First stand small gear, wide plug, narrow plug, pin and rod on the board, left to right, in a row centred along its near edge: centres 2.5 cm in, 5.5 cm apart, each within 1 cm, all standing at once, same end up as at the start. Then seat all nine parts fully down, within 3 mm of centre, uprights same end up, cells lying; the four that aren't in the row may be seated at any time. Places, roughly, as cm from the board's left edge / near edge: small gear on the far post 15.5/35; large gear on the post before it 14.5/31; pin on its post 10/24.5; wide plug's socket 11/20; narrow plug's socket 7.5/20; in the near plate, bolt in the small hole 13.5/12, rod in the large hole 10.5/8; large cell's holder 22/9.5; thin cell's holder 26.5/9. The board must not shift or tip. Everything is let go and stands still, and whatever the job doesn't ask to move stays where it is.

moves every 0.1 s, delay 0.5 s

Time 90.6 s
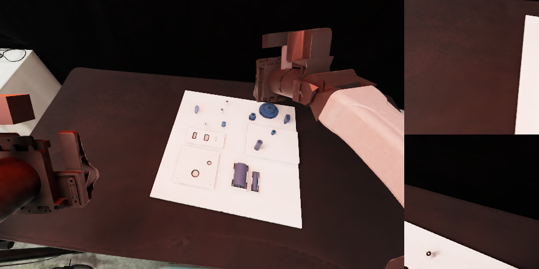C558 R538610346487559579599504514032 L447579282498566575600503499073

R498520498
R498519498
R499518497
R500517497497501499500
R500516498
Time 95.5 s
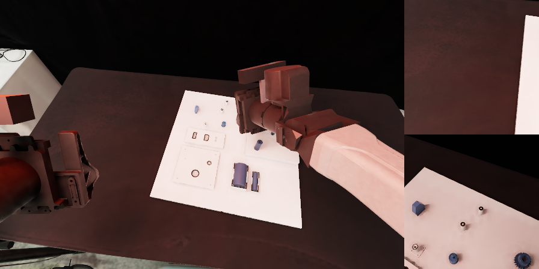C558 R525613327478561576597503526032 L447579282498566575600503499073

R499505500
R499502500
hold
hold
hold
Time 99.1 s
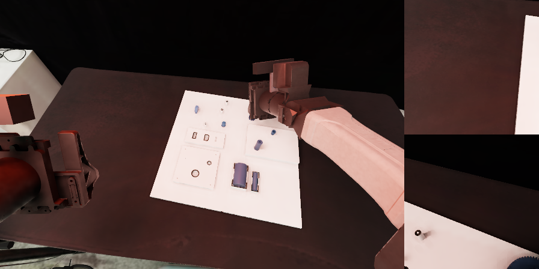C558 R537625345487562578599503513032 L447579282498566575600503499073

R501506500
R501505500
R501505500
R501505500
R501505500
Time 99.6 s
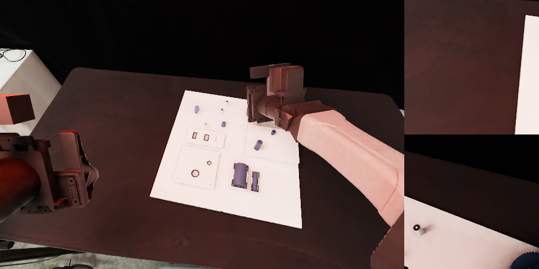C558 R536628344488563577599503513032 L447579282498566575600503499073

R501505500
R501504500
R501502500
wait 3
R500487501502500501500
R499476502504500501500
R499468503506500501500
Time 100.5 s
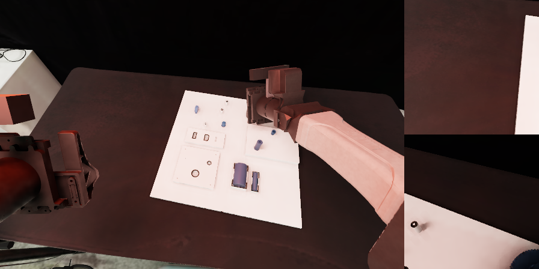C558 R537629344488563577599503513032 L447579282498566575600503499073

R499460503507500501500
R496439502509498501500
R491418502512495502500
R491419504513495502500
R492425509514496502500
R487434495511494502500
R483441481509492501500
R478443469507490501500
R480449473507491501500
R478455472507490501500
R478462469505489500500
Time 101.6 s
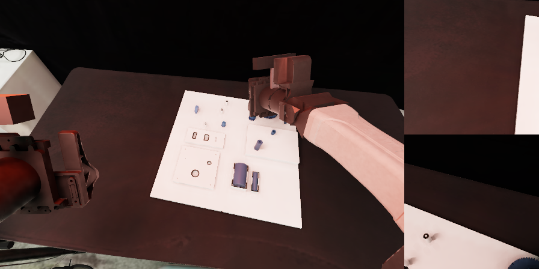C558 R536618344487560579599503514032 L447579282498566575600503499073

R481468472504490500500
R485484480502493500500
R490498485500496500500
R495506489499498500500
R496507493499499500500
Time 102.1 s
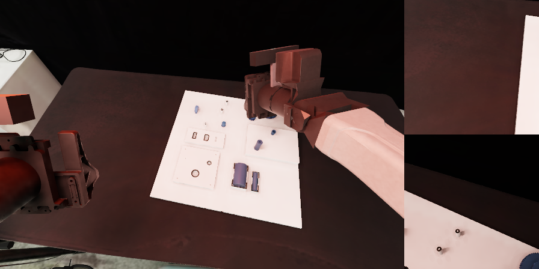C558 R529608333481558579598503521032 L447579282498566575600503499073

R497505497500499500500
R498506498499499500500
R498510497
R498512497498500500500
R498513497
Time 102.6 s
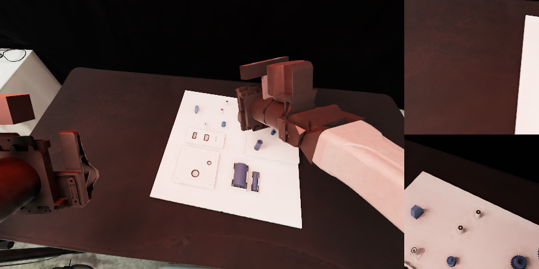C558 R525612327478561576597503525032 L447579282498566575600503499073

R498512498498500500500
R499511498
R499510498498500499500
R499508498
R499505498
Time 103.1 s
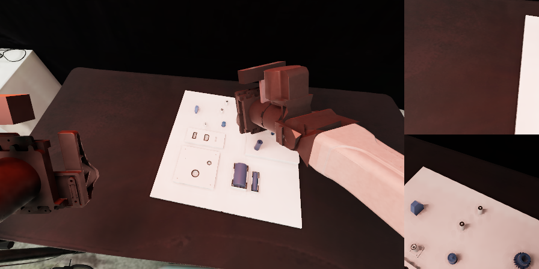C558 R525615327478561576597503525032 L447579282498566575600503499073

R499502498
hold
hold
hold
hold
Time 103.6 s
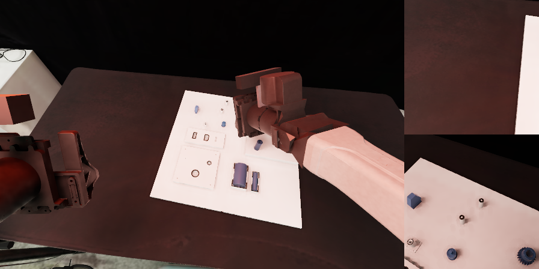C558 R525618327479563575597503525032 L447579282498566575600503499073

R508484512502501501500
R518468525504502501500
R529454540506504501500
R538442552509506502500
R542447550509507501500
R538458543507506501500
R524475528505503500500
R515501517502501500500
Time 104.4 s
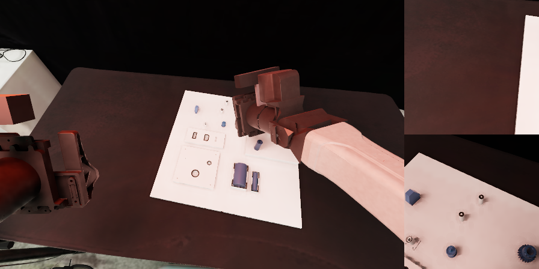C558 R526615330480565573597503523032 L447579282498566575600503499073

R511520508500501499500
R512530506499502499500
R508539502
R505542500497500500500
R503540498497500500500
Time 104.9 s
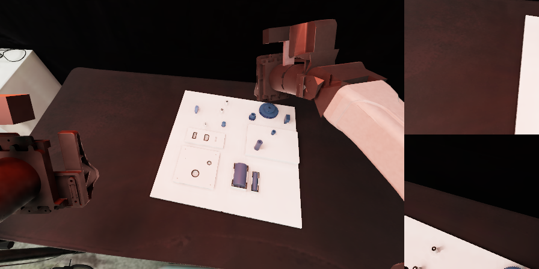C558 R537604344487561578599503514032 L447579282498566575600503499073

R502528498
R501521499
R502515501499501500500
R502515501
R501514500
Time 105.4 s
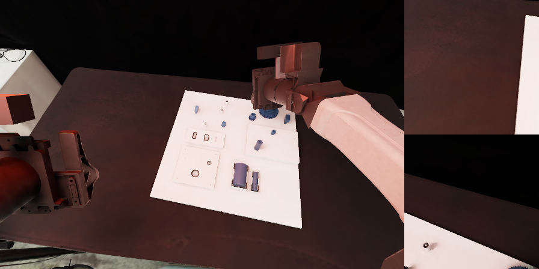C558 R537617345487561578599503514032 L447579282498566575600503499073

R500513499
R500512499
R499511500
R498512500498500500500
R497512499
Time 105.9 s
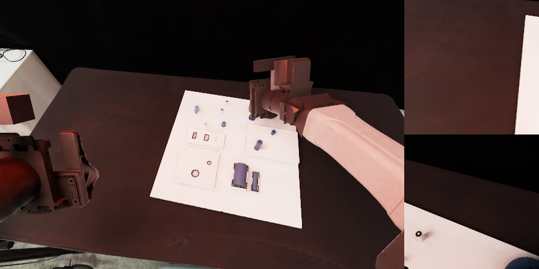C558 R537624345488562577599503513032 L447579282498566575600503499073

R498509500
R498504500
hold
hold
hold
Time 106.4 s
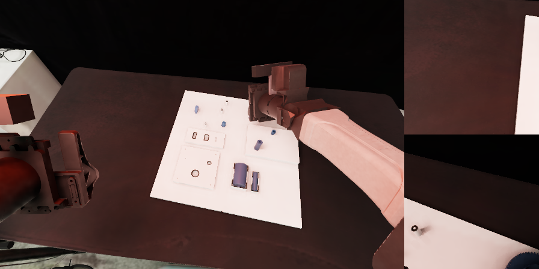C558 R537628344488563577599503513032 L447579282498566575600503499073

R500488502502500500500
R499476502504500501500
R499468503506500501500
R499460503507500501500
R495439502509498501500
R492418502512495502500
R492420505513496502500
R493426509514496502500
R489434496512495502500
R484441482509492501500
R480443470508490501500
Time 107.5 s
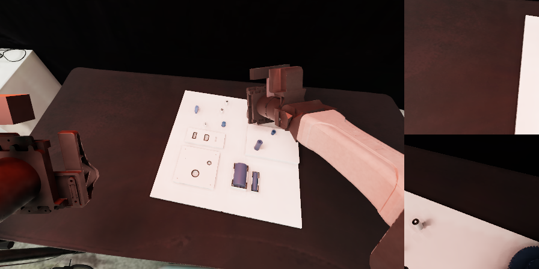C558 R536627342488565575599503513032 L447579282498566575600503499073

R482449475508491501500
R480455474507490501500
R479462471506490500500
R482469474505491500500
R485484482503494500500
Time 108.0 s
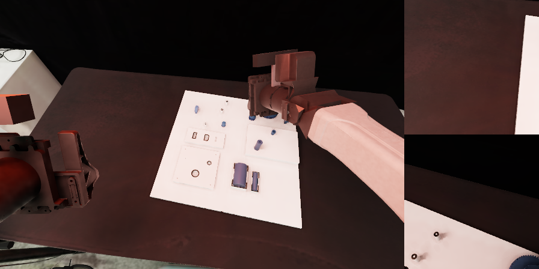C558 R533613339485560579599503517032 L447579282498566575600503499073

R491497489501497500500
R496505492500499500500
R499506495499499500500
R499505498
R499506500500500500500
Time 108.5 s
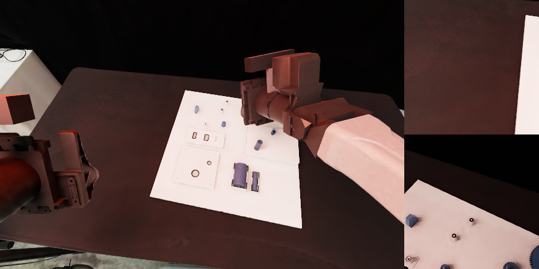C558 R526608329478559578597503525032 L447579282498566575600503499073

R500510498498500500500
R500511499
R500511499
R500511499498500500500
R500511499
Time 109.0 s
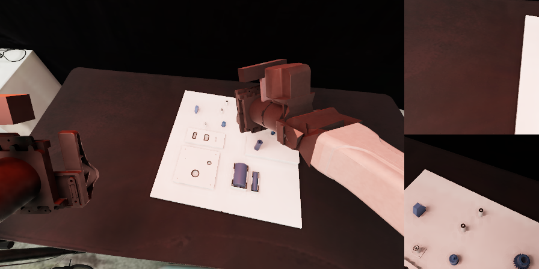C558 R525612327478561576597503526032 L447579282498566575600503499073

R500510500498500500500
R500508500
R500505500
hold
hold
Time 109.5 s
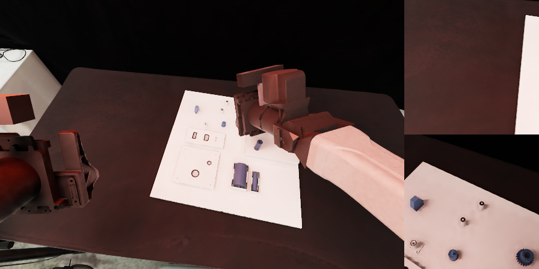C558 R525616326478562575597503526032 L447579282498566575600503499073

hold
R508483513502501500500
R517467526505502501500
R528453541507504501500
R538442550508507501500
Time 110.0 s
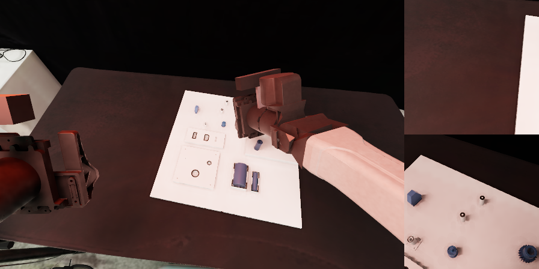C558 R525618326478564574597503525032 L447579282498566575600503499073

R543448549508507501500
R539459543507506500500
R525475527505503500500
R515501516502502499500
R511519508500501499500
R511529506499502499500
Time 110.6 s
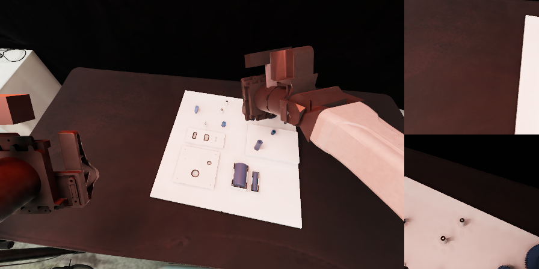C558 R533607338484562577598503518032 L447579282498566575600503499073

R508539501497501499500
R504543498497501499500
R502540498497500499500
R502529497
R503521499
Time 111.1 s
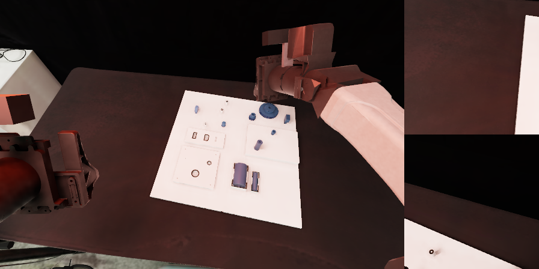C558 R537607346486559579599503514032 L447579282498566575600503499073

R502515500499501500500
R501515500
R501514499
R500514498
R500512498498501499500
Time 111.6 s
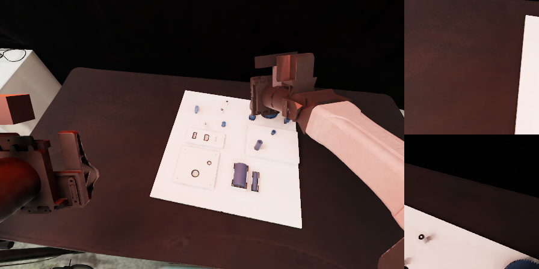C558 R537621345487562578599503514032 L447579282498566575600503499073

R499512499
R498512499
R498512499
R499509498
R500506499
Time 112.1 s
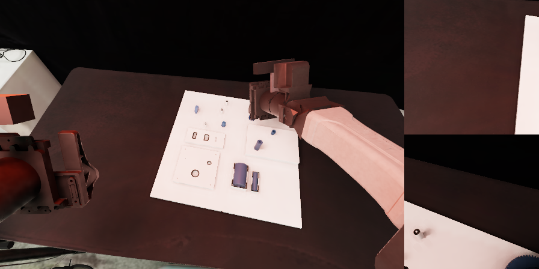C558 R537625345487562577599503513032 L447579282498566575600503499073

R500504499
R500503500
R500503500
R500503500
R500503500
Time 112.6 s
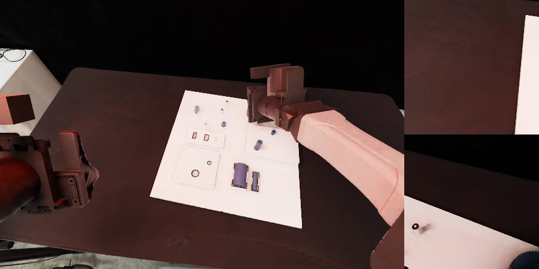C558 R537628344488563577599503513032 L447579282498566575600503499073

R500503500
R500502500
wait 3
R500500500499500500468
R500500500499500500468
R500499500500500500482
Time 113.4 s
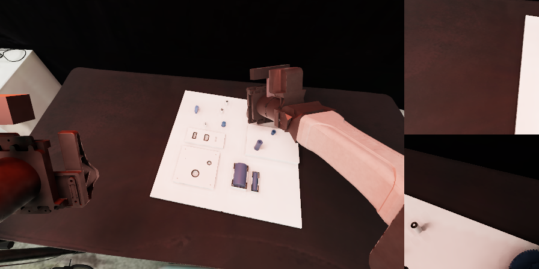C558 R537629344488563577599503513032 L447579282498566575600503499073

R500499501500500500489
R500499500500500500489
R500499500500500500489
hold
hold
